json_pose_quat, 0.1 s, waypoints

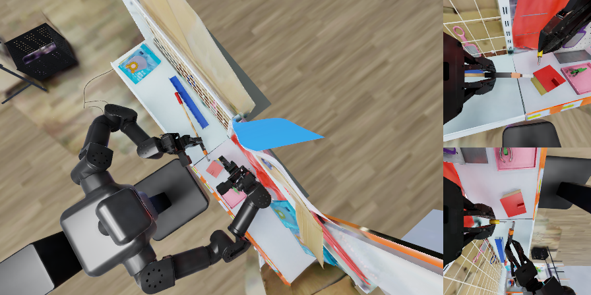R 448 -4 126, -12 61 -79, -7 78 62, 14. L 399 154 88, 49 -14 -86, -86 10 -50, 16. Camera 418 -52 1194, 6 10 -99, 84 -55 0
{"right": {"position": [0.448, -0.004, 0.126], "rotation": [0.047, 0.052, -0.943, -0.324], "gripper": 0.014}, "left": {"position": [0.399, 0.154, 0.088], "rotation": [0.142, -0.632, 0.729, -0.220], "gripper": 0.016}}

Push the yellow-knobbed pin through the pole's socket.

{"right": {"position": [0.453, 0.018, 0.128], "rotation": [0.043, 0.064, -0.944, -0.322], "gripper": 0.000}, "left": {"rotation": [0.142, -0.632, 0.729, -0.222], "gripper": 0.000}}
